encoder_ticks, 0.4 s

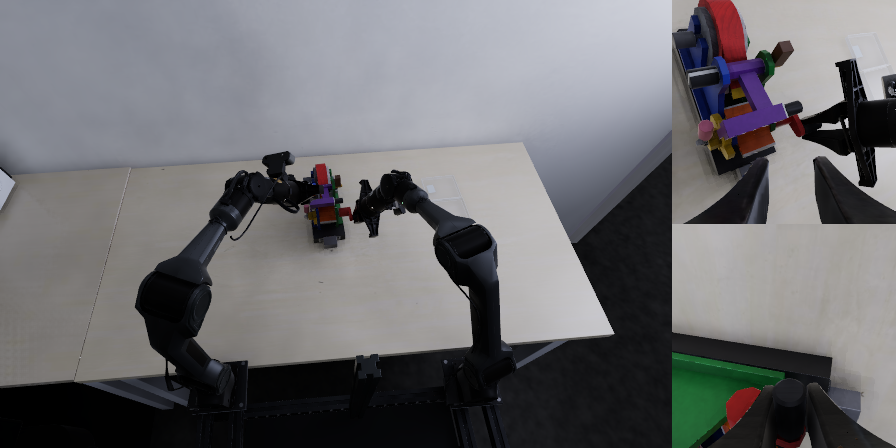R joints 23 125 -95 21 47 93, 437 -49 87, 20 37 -91, -96 -12 -26, 15. L joints -19 97 -79 -29 43 3, 401 84 247, 47 -50 -73, -23 -87 45, 26. Camera -173 20 1005, 54 0 -84, -2 -100 -1
2315,3473,970,2285,2587,3101,15,1829,3149,1149,1713,2532,2077,26

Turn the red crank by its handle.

2316,3488,988,2293,2559,3091,0,1829,3149,1149,1713,2532,2077,25
